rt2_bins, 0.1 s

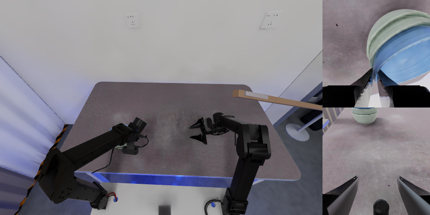R 367 -153 73, 3 90 -43, 100 -4 -1, 62. L 321 206 101, 51 25 -83, -4 96 27, 6. Camera -63 8 800, 65 3 -76, 5 -100 0

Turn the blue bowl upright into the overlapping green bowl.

0 128 128 128 128 128 128 80 128 128 129 128 127 128 191
